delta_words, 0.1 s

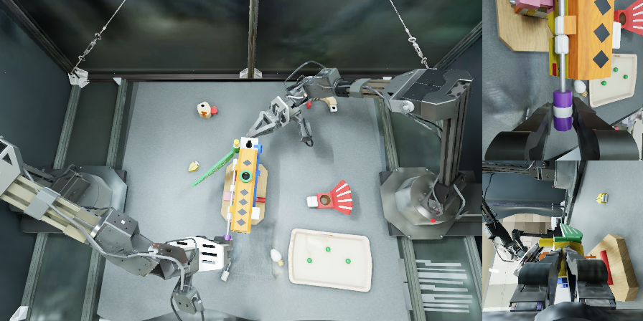R 21 704 311, -77 12 -63, 7 99 10, 0. L -38 691 25, 57 81 12, 82 -56 -9, 16. Camera 828, 0 95 32, 100 0 0

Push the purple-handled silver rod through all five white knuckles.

R right 0 tipaway 0 L right 1 away 5 tipaway 0 close 16
